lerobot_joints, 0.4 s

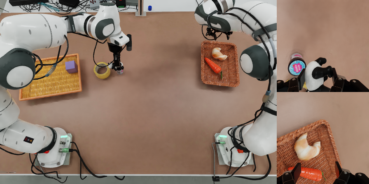R joints 26 35 -16 -87 -17 96 45, 598 -499 175, -28 -51 -81, -39 -71 58, 72. L joints -20 25 -19 -104 -8 111 52, 422 147 158, -38 -5 -92, -92 -6 38, 55. Camera -71 22 1042, 34 1 -94, 0 -100 -1
{"right_j1.pos": 26.0, "right_j2.pos": 34.7, "right_j3.pos": -16.3, "right_j4.pos": -86.8, "right_j5.pos": -17.5, "right_j6.pos": 96.2, "right_j7.pos": 45.3, "right_grip.pos": 81, "left_j1.pos": -19.6, "left_j2.pos": 24.8, "left_j3.pos": -19.5, "left_j4.pos": -104.1, "left_j5.pos": -7.7, "left_j6.pos": 111.4, "left_j7.pos": 52.4, "left_grip.pos": 62}

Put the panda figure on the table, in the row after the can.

{"right_j1.pos": 26.0, "right_j2.pos": 34.7, "right_j3.pos": -16.3, "right_j4.pos": -86.8, "right_j5.pos": -17.5, "right_j6.pos": 96.2, "right_j7.pos": 45.3, "right_grip.pos": 80, "left_j1.pos": -30.5, "left_j2.pos": 49.0, "left_j3.pos": -18.4, "left_j4.pos": -70.2, "left_j5.pos": -1.6, "left_j6.pos": 102.4, "left_j7.pos": 43.2, "left_grip.pos": 17}
